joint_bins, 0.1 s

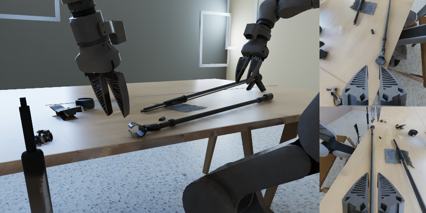R joints -81 -88 -12 -104 33 -7 73, 408 -279 109, 4 57 -82, 100 -3 2, 34. L joints -13 82 115 -103 -29 21 -63, 458 311 68, 3 -36 -93, -99 -15 3, 44. Camera -95 773 206, 65 -74 -18, -75 -66 0

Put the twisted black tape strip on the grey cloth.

126 128 130 128 128 128 129 76 129 129 126 140 119 134 135 97
